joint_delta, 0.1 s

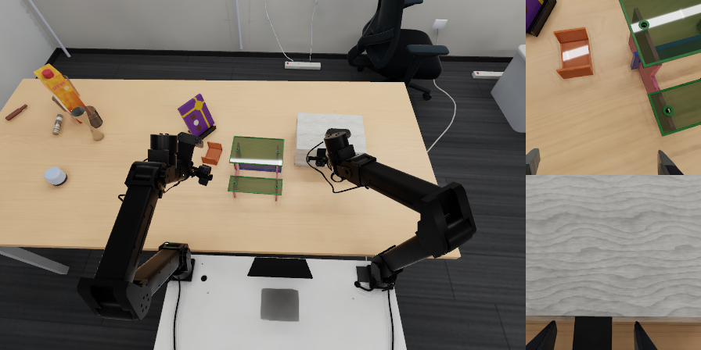R joints 31 85 52 -12 24 21, 374 -171 107, 72 -3 -69, -4 -100 0, 45. L joints -2 52 54 -49 11 13, 262 260 190, 61 -22 -76, -33 -94 0, 70. Camera -189 31 905, 51 3 -86, 4 -100 -2

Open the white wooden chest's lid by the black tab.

R500500500500500500495 L500500500501500500499
